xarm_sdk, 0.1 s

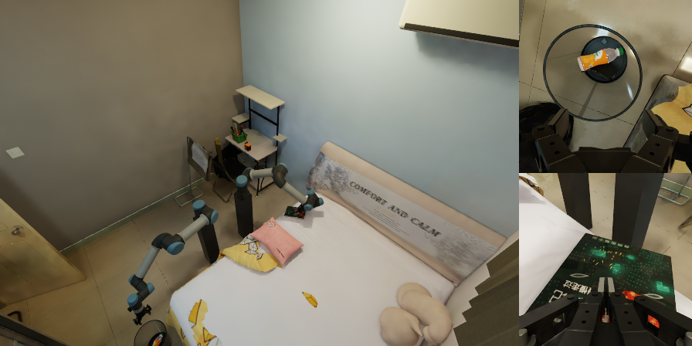R -504 -567 672, 56 57 -61, 71 -70 -1, 1. L -385 1046 509, -16 6 -99, 34 -94 -11, 76. Camera -1479 746 2666, 57 -47 -67, -65 -76 -1
right.set_servo_cartesian([-504.4, -566.8, 671.7, -179.3, -52.5, 44.7])
right.set_gripper_position(14)
left.set_servo_cartesian([-384.5, 1046.1, 508.9, -173.7, 7.4, 20.5])
left.set_gripper_position(761)

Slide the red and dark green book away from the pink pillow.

right.set_servo_cartesian([-498.9, -581.9, 667.5, -179.8, -52.2, 44.9])
right.set_gripper_position(3)
left.set_servo_cartesian([-384.5, 1046.1, 508.8, -173.8, 7.3, 20.5])
left.set_gripper_position(764)
